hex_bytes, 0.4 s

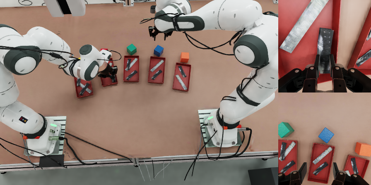R 119 989 781, 0 100 0, 100 0 4, 57. L -180 1189 634, 27 96 7, 93 -28 23, 21. Camera 1214, 0 92 40, 100 0 0

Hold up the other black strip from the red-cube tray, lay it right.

80080080080080080057A7FF7DD7E98018057E996F
